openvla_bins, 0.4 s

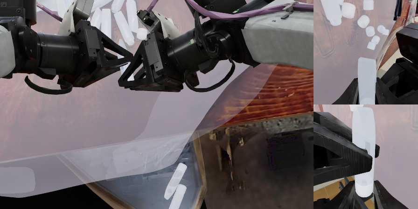R -40 -35 661, -80 36 48, 55 15 82, 20. L -55 -70 674, 81 1 59, 54 -40 -74, 16. Camera 689, 0 -31 -95

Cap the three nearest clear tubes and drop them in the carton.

128 129 127 129 127 128 115 128 128 129 128 127 128 0
